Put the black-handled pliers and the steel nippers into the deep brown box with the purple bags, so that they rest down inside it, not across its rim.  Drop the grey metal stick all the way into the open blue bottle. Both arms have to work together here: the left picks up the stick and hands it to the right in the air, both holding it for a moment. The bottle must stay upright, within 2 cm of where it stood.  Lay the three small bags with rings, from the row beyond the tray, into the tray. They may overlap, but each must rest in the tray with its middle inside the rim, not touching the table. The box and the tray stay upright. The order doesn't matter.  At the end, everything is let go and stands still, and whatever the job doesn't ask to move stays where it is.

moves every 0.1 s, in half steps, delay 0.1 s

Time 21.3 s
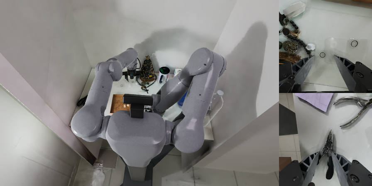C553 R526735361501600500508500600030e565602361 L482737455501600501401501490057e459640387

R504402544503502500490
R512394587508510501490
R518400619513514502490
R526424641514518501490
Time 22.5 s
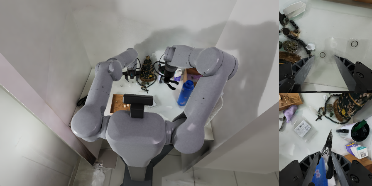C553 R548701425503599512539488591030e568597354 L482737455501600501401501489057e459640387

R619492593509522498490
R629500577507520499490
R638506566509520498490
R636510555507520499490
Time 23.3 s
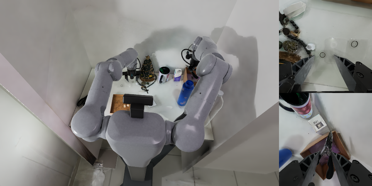C553 R595701452509597521560478577030e576615365 L482737455501600501401501489057e459640387

R542506512503506500490
R518502506
R508500503
hold
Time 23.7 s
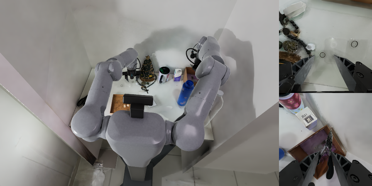C553 R602702454509597522563477574030e577620367 L482737455501600501401501489057e459640387

hold
hold
hold
R499516498 L500500500498500501514
R499534496 L500500500498502501514
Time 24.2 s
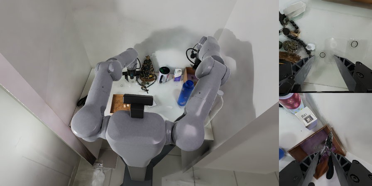C553 R602702454510597523563477574030e577621367 L482737455501600501401501489059e459640387

R496566493 L503494500500502500509
R498588494 L504486499
R498590494 L503472500
R498580494 L504460505
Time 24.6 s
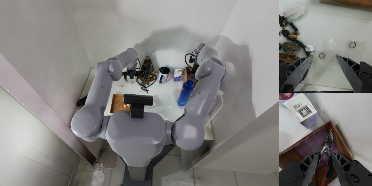C553 R602715454510597523563476574030e578625369 L481736454500600499401500489069e459639387

R499554498 L502464506
R499536498 L502474506
R498516501 L501486504
R498504501 L501490504
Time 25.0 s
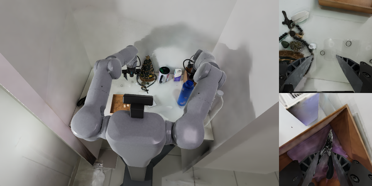C553 R602725453510597522563477574030e578631370 L481731455500600500401500489069e459636386

L501494504
L503494503
L501494502
L503494503
L501496504
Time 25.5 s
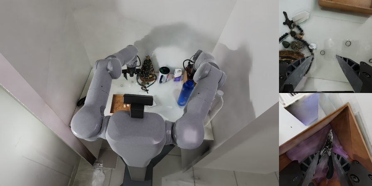C553 R602725453510597522563477574030e578631370 L482730455500600500401500489069e459635386

hold
hold
hold
R498500501499500498529 L500510497500498500500
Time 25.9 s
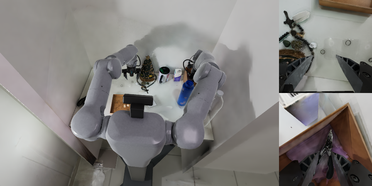C553 R602725453509597522563477574030e578631370 L482730455500600500401500489069e459635386

R498500501499500498529 L499518496500496500500
R500498500500500500525 L500526494
R500500497500500500507 L500526497
R500486497 L500522500
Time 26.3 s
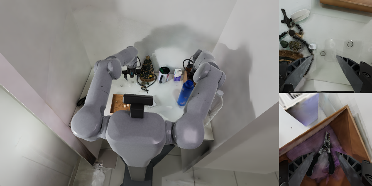C553 R602725453509597522563477574057e578631370 L482733454501600500401501488069e459637386

R501468502 L500516503
R501426502 L500512503
R503396500 L498510501
R493388501502494499500 L500506500
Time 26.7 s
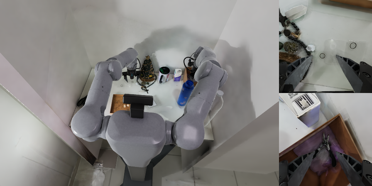C553 R601716453509597521563478574058e578626369 L482736454501600500401500488069e459639387

R480402496500488497500 L501504502
R441438480497470497500 L500504500
R408466466496456495500 L500504500
R378484449493444492500e461422467
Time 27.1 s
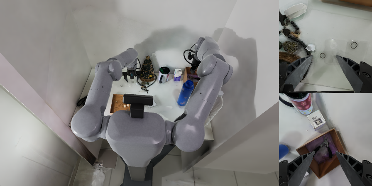C553 R594701450507597522551478583058e576614364 L482737455501600500401501488069e459639387

R364486443493436492500e450426469
R362494434492428491500
R367502427492426491500
R369512417491422492500
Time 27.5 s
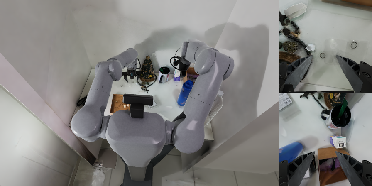C553 R568700438503598519507481598058e568601358 L482737455501600500401501488069e459639387

R376518411491418492500
R386530403492414494500
R390536399493412492500
R396542394492414491500
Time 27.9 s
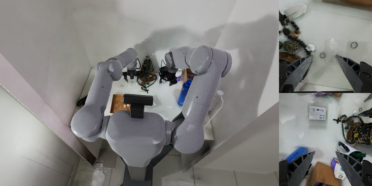C553 R544705421498599514449487585058e560594354 L482737455501600500401501488069e459639387

R398544393491412492500
R399546391491412492500
R401546393492412494500e429492500
R403544396492416494500e423498503
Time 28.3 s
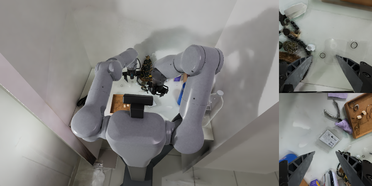C553 R523714401496600507408493539058e551591353 L482737455501600500401501488069e459639387

R411544399494418490500
R424536415493432492500
R439532426492446494500
R460522453496464495500
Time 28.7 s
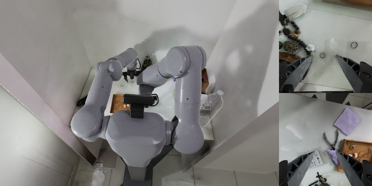C553 R506721383499600502401499487058e539592354 L482737455501600500401501488069e459639387

R473516465497474497500
R489508484499488498500
R496504493
hold
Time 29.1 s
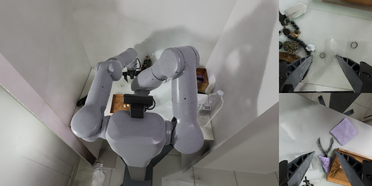C553 R501724378500600501404500473058e534593354 L482737455501600500401501488069e459639387

hold
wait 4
R500516494500500500512 L499504498500500500495
R502532490500502500512 L499504498500500500495
R505542490499502498508 L499502498500500500495
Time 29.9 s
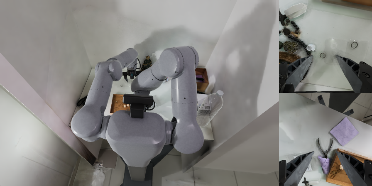C553 R501726377500600501404500473065e534594356 L482737455501600500401501488067e459640387

R505544493e503532534 L499502498498500501495
R503536497e510532533 L499504498498500501495
R500528497 L497502500500500500495
R498520501 L497502500500500500495
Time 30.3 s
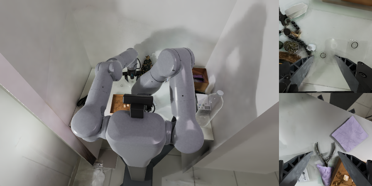C553 R502733376501600500404501473069e533600361 L482737455501600500401501488061e459640387

R500516503 L497502497498498501495
R500510503e516514515 L497502497498498501495
R501508504e520514514 L499502498501500502495
R497504503 L499502498501500502495
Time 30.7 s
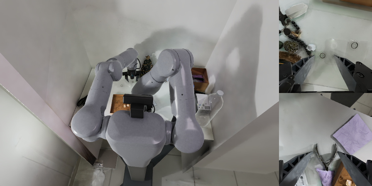C553 R502736376501600500404501473069e534602363 L482737455501600500401501487057e459640387

R497504503 L497502500500500500495
R497504503 L497502500500500500509
R497502503
R497502503
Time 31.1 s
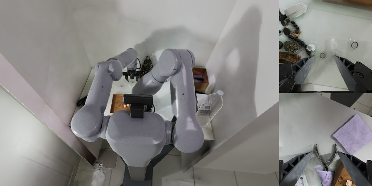C553 R502736376501600500404501474069e535603364 L482737455501600501401501488057e459639387

R497502503
R497502503
R497502503
R497502503
R497502503
R497502503501500502460 L499502498498500501514
R497502503501500502460 L499502498498500501512
R503502503500502500460 L500502500500500500507
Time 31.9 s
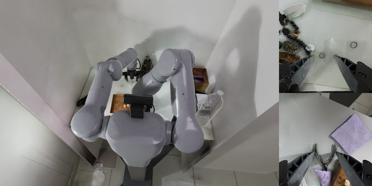C553 R501736376500600500404500474050e535603364 L481736455500600501401500488064e459639387

R505502503500502500460 L503502497
R505502503500500500460e515508508 L503500497
R504502502502500499460e515508508 L503500497
R503486503 L503498497
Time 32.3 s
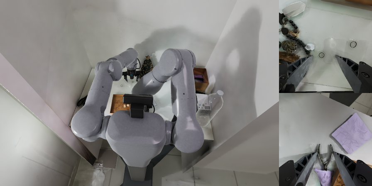C553 R501736376499600500404499473042e537603365 L481736455500600501401500488067e459639387

R502470506 L503498497
R508430525 L503494500
R517398541 L503492500
R541394576506496500490 L503490503
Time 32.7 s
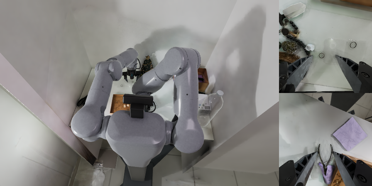C553 R504728377501600498404501473042e541599362 L481736455500600500401500488067e459639387

R560404601510492499490e555458453 L501488504500498497500
R580428618511494498490e554480474 L502486506
R587448620511494498490 L502484506
R591460619509494498490 L502484506
